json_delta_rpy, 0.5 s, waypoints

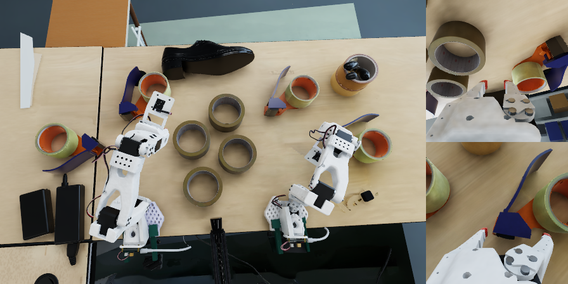R 190 -331 56, 35 -31 -88, -62 -78 3, 69. L 201 126 128, 48 -17 -86, 42 91 6, 22. Camera 6 14 696, 26 -3 -96, -5 -100 2

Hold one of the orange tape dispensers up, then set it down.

{"right": {"position": {"x": 4.0, "y": -4.6, "z": -12.4}, "rotation": {"roll": 0.2, "pitch": 0.3, "yaw": 0.0}, "grip": 0.59}, "left": {"position": {"x": 0.1, "y": 0.1, "z": 0.2}, "rotation": {"roll": 0.1, "pitch": -0.1, "yaw": 0.1}}}
